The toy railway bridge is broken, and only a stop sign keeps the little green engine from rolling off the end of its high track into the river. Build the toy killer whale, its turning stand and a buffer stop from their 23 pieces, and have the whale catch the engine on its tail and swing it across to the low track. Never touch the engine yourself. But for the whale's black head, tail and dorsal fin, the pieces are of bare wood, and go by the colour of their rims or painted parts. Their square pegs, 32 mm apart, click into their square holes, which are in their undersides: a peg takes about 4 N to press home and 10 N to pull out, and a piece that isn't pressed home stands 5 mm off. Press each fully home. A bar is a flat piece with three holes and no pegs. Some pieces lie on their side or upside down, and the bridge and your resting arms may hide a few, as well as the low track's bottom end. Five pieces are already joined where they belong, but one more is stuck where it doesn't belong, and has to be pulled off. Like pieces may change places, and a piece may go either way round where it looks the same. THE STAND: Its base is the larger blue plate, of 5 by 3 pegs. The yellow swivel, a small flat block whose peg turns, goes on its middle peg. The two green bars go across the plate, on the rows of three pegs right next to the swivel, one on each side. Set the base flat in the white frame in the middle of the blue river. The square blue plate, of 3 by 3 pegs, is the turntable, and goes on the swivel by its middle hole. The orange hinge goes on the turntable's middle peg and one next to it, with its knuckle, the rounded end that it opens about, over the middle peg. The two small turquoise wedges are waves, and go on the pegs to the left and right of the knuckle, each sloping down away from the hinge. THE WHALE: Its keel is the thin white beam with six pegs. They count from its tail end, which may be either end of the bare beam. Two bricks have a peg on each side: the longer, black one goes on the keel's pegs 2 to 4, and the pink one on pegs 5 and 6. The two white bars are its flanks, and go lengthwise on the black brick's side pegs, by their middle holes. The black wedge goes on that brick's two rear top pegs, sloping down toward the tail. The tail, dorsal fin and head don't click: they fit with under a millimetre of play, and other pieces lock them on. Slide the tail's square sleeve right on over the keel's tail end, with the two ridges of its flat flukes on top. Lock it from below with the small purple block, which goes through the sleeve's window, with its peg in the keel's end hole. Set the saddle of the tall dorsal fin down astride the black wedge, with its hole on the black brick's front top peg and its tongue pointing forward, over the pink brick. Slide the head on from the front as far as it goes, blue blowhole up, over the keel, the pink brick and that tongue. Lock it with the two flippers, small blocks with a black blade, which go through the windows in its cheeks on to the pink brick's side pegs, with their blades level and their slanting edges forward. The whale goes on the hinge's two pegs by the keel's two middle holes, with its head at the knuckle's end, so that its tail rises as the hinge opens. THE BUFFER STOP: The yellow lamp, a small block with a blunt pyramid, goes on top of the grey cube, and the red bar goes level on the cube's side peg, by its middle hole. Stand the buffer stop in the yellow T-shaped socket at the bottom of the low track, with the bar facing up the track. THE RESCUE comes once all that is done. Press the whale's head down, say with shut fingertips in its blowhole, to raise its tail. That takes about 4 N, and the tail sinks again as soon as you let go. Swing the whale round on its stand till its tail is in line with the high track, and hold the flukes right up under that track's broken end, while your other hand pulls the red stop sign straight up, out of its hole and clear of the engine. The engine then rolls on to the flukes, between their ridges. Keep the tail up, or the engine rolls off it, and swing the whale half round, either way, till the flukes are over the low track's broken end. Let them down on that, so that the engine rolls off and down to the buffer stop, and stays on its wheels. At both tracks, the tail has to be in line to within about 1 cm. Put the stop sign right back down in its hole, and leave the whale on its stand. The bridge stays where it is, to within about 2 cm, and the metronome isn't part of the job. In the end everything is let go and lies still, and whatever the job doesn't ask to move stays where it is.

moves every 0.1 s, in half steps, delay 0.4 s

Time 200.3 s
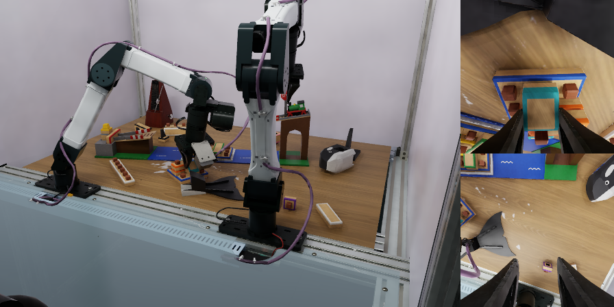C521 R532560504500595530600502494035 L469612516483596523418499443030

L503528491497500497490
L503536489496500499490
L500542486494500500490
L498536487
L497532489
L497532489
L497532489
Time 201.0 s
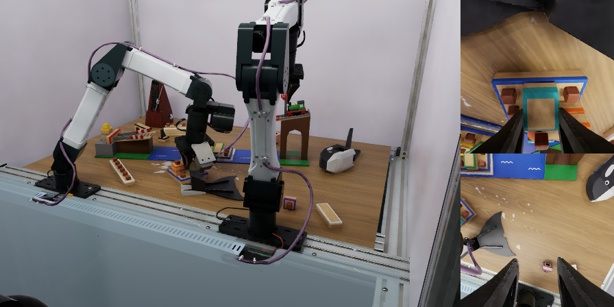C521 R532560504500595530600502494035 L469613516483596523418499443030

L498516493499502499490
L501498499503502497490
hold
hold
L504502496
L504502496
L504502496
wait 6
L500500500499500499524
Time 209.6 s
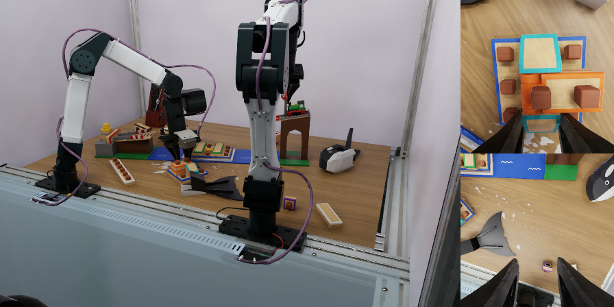C521 R532560504500595530600502494035 L461614526514597479418500443030

L517414586501438499490
L514430600500428500490
L515454604499420504490
L517470606497418506490
L523482609497420506490
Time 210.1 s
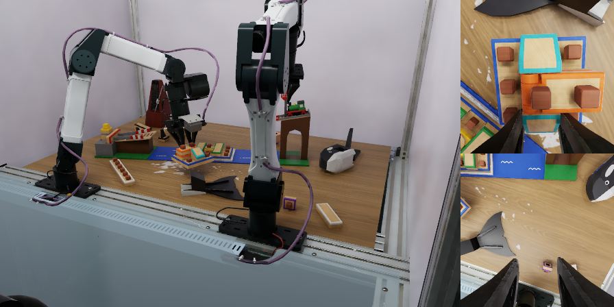C521 R532560504500595530600502494035 L466601531518596481425502434030

L524484613500422503490
L521500604501432501490
L518516593503444503490
L509528565504462501490
L512532548507476498490
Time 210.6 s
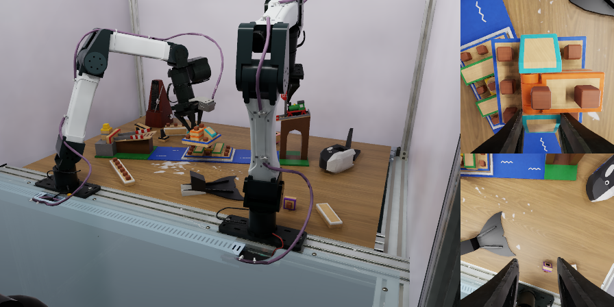C521 R532560504500595530600502494035 L470594550524596489461499408030

L510516532508486494490
L509504525508492494490
L507498524508494494490
L507494524510496496490
L505494524508496497490
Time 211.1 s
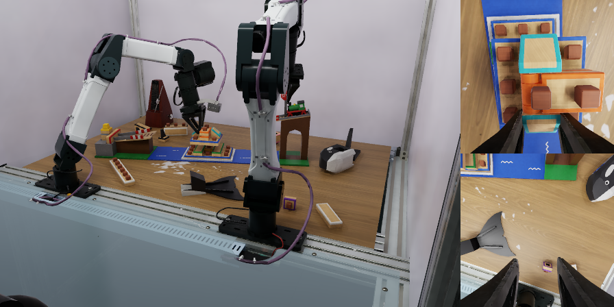C521 R532560504500595530600502494035 L472599561523597494487496401030

L503494523508496497490
L503494520506498497490
L503494517506498497490
L503494511
L504494504
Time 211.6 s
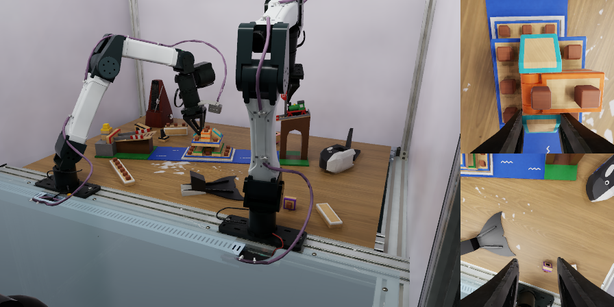C521 R532560504500595530600502494035 L473600561524597495489497401031

L504496501
L503496500
L503496500
L503496500
L501496499
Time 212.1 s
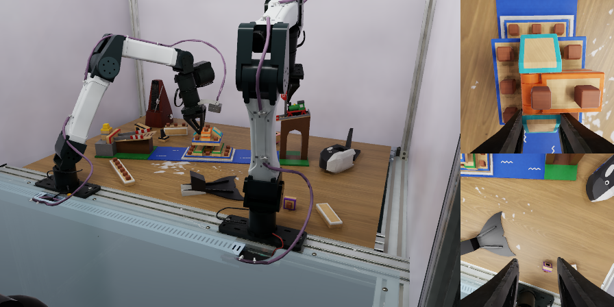C521 R532560504500595530600502494035 L473600564524597498491500400031

L501496499
L501496499
L501496499
L501496499
L501496499
hold
L503500500
L504504499
L504506499
L504510499
L504512499500502500490
L503516497
L504518496
L503522494499504501490
L500522494
L498522493
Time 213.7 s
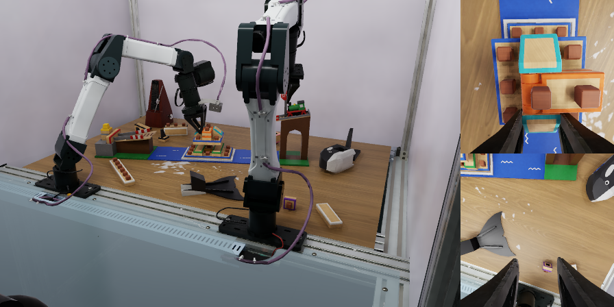C521 R532560504500595530600502494035 L474600564526597499491501400031

L497524492
L496524490
L494524492
L494524492496502504490
L494520492
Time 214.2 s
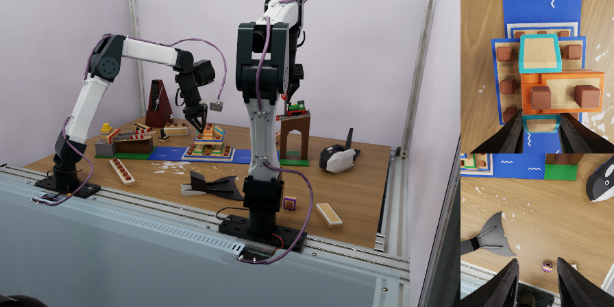C521 R532560504500595530600502494035 L475599565527596500490502400031

L497512494
L500504497
hold
hold
hold
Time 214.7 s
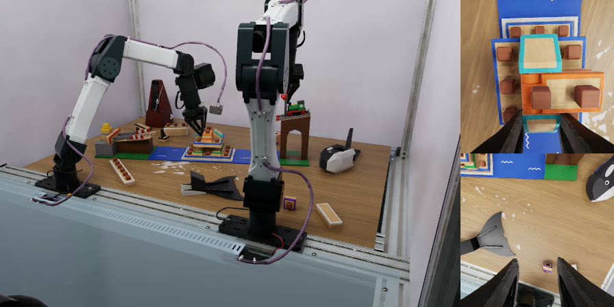C521 R532560504500595530600502494035 L474602565525597498490501401031

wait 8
L499502499
L499506499
L499508499499500501490
L500506500
L500506500
L500504500
L500504500
L500506500
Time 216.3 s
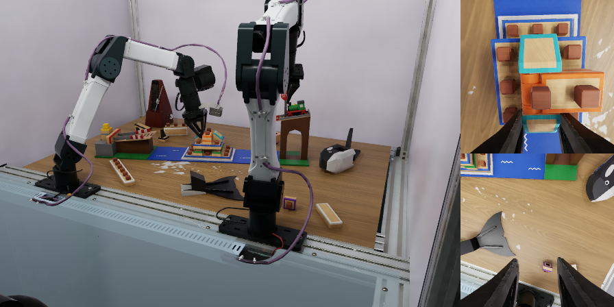C521 R532560504500595530600502494035 L474604564525597498490500401031

L500504500
L500504500
L500504500
L500504500
L500504500
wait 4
L489518494499498507490
L477538492497498511490
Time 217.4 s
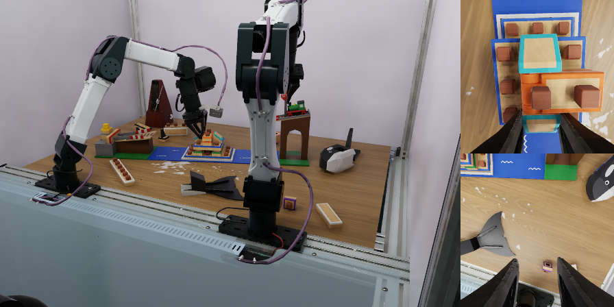C521 R532560504500595530600502494035 L474605564525597497489500401031

L467550488495498517490
L459558485492498523490
L459550485492498523490
L460550484492498523490
L460550484492498523490
L460550484492498523490
L480522492497498511490
L500496500501498499490
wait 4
L499500499500492500490
L497500497500486500490
L497500497500480500490
L497500494500476500490
L497500494500476503490
L497500494500474503490
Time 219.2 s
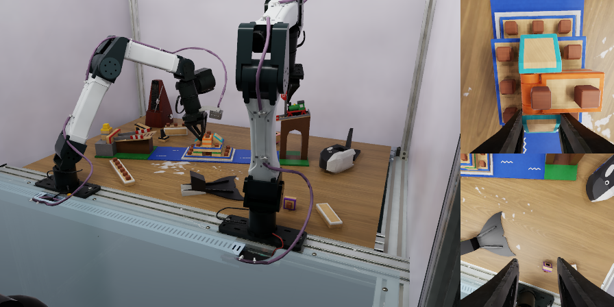C521 R532560504500595530600502494035 L474606564525597498490500400031

L497500494500472503490
L497500494500472503490
L497500494500478503490
L499500496500486503490
L497500497500490503490
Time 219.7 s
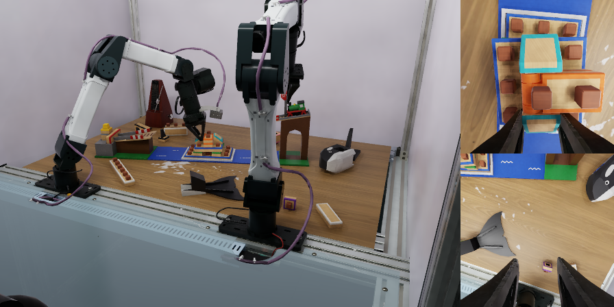C521 R532560504500595530600502494035 L473606564526597500501500400031

L497500497501494501490
hold
hold
hold
hold
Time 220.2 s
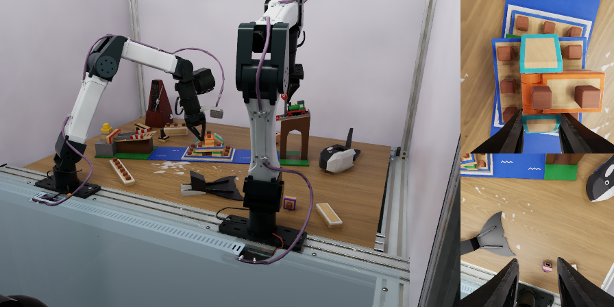C521 R532560504500595530600502494035 L474606563526597502510499400031

hold
hold
L497500500499500501523
L497500500499500501523
L497500500499500501519
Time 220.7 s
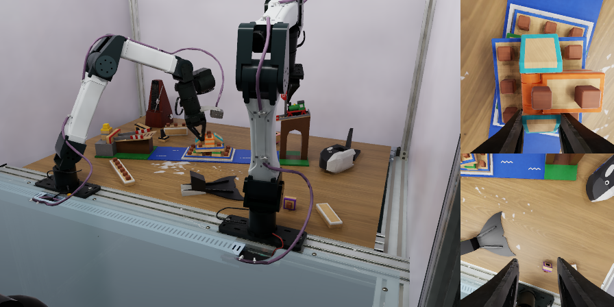C521 R532560504500595530600502494035 L474606563525597503512500401031

hold
hold
hold
L493478502
L489458500
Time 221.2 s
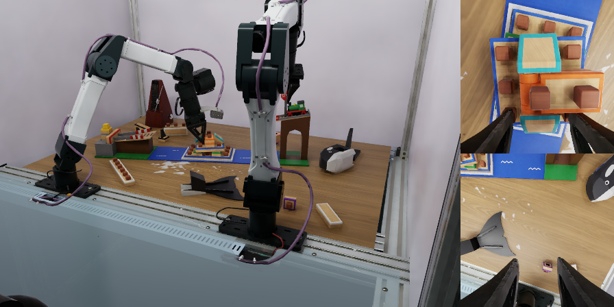C521 R532560504500595530600502494035 L474606563525597503512500401052

L480434509499496499517
L475412520499490496517
L465414539493472493511
L454426553486454492500
L450448557477440492500
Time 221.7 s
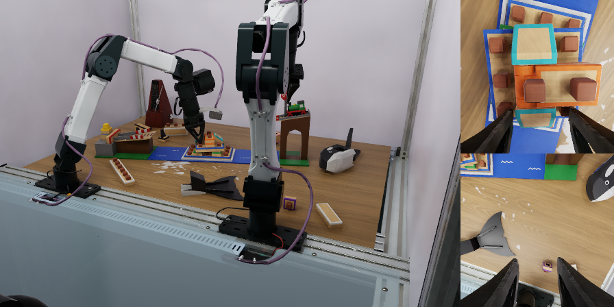C521 R532560504500595530600502494035 L472606561522597501512498401055

L451462556474432492500
L460472550470428490500
L465482547469426492500
L469488548465420491500
L470496551462418493500
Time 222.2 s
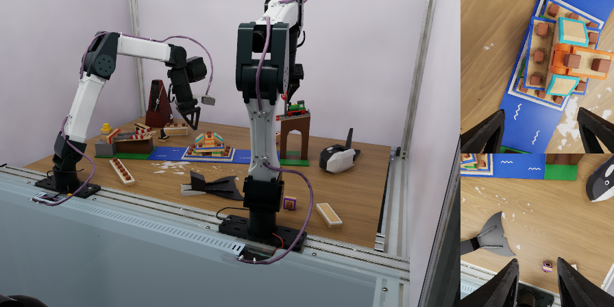C521 R532560504500595530600502494035 L465596570523597500533492406068

L471506550459416493500
L471508547459416493500
L472506543460418495500
L475502543462418493500
L478502546463420492500
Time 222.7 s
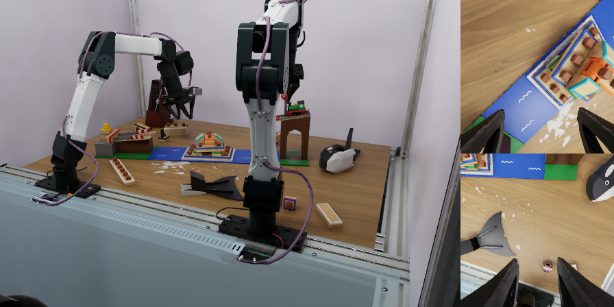C521 R532560504500595530600502494035 L457593580529596496570476433068

L476504544463418492500
L476506544462418493500
L478506546462418493500
L479506547465420493500
L477508547465422493500
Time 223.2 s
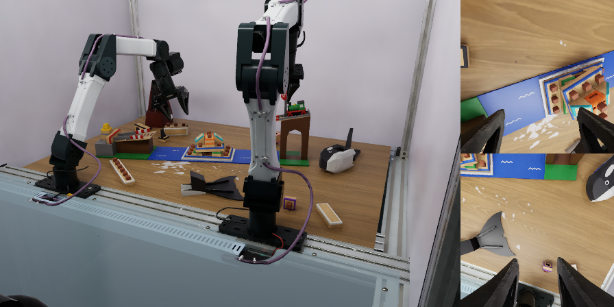C521 R532560504500595530600502494035 L450594588534594492592465480068

L475508548465422493500
L475508551465420493500
L474510553463418492500
L472512554463416492500
L472512560465416491500
